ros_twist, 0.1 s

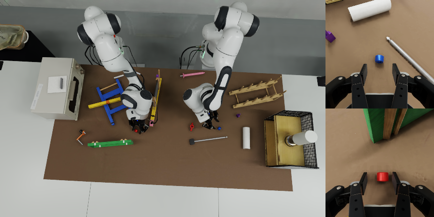R 631 -141 13, 46 -21 -87, -43 -90 -1, 51. L 579 371 49, 34 62 -71, 87 -49 0, 51. Camera 875 42 1449, -27 -1 -96, -4 100 0

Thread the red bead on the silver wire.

right_twist: {linear: {x: 0.000, y: 0.000, z: 0.000}, angular: {x: 0.00, y: 0.00, z: 0.00}}
right_gripper: {position: 0.051}
left_twist: {linear: {x: 0.000, y: 0.000, z: 0.000}, angular: {x: 0.00, y: 0.00, z: 0.00}}
left_gripper: {position: 0.051}
